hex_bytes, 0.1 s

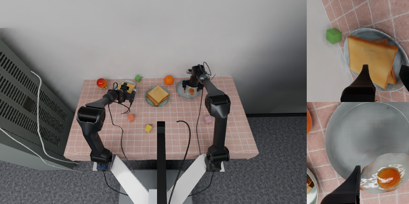R 245 909 662, 1 99 11, 99 0 -16, 82. L -214 907 632, 6 80 59, -33 58 -75, 53. Camera 976, -2 85 52, 100 2 0

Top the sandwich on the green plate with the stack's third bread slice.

800800800800800800310800800800800800800715
